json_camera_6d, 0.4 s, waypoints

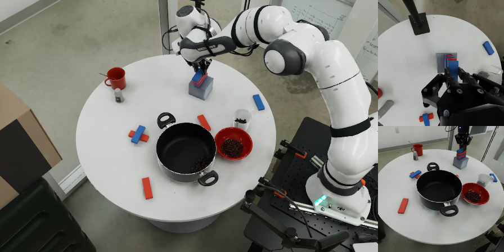R 52 -250 1495, 19 51 84, 87 31 -39, 30. Camera 1243, 1 -57 -82
{"arm": {"position": [0.052, -0.250, 1.495], "rotation": [0.462, -0.800, 0.384, 0.866, 0.314, -0.388], "gripper": 0.030}}

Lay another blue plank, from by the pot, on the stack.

{"arm": {"position": [0.054, -0.250, 1.493], "rotation": [0.453, -0.803, 0.387, 0.870, 0.304, -0.388], "gripper": 0.064}}
